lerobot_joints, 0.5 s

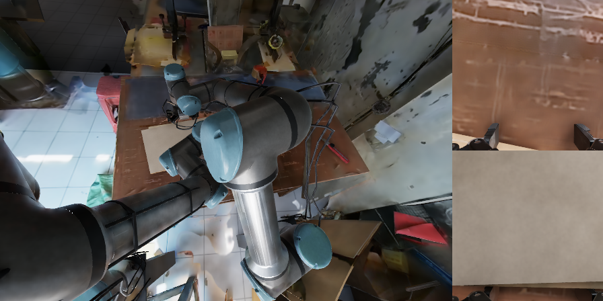R joints 106 -49 83 -123 -90 12, 634 22 5, -1 0 -100, -8 100 0, 87. L joints 32 -71 121 -141 -89 -65, 375 -45 3, 1 0 -100, -13 99 0, 88. Camera 81 -1 757, 43 -19 -89, -21 -97 10
{"right_j1.pos": 106.3, "right_j2.pos": -49.0, "right_j3.pos": 82.9, "right_j4.pos": -123.0, "right_j5.pos": -89.9, "right_j6.pos": 11.7, "right_grip.pos": 100, "left_j1.pos": 32.0, "left_j2.pos": -70.6, "left_j3.pos": 121.3, "left_j4.pos": -140.9, "left_j5.pos": -89.3, "left_j6.pos": -65.4, "left_grip.pos": 100}

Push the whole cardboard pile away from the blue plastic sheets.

{"right_j1.pos": 104.0, "right_j2.pos": -49.8, "right_j3.pos": 84.6, "right_j4.pos": -123.7, "right_j5.pos": -89.8, "right_j6.pos": 11.8, "right_grip.pos": 100, "left_j1.pos": 32.5, "left_j2.pos": -72.2, "left_j3.pos": 123.6, "left_j4.pos": -141.8, "left_j5.pos": -89.2, "left_j6.pos": -60.5, "left_grip.pos": 100}
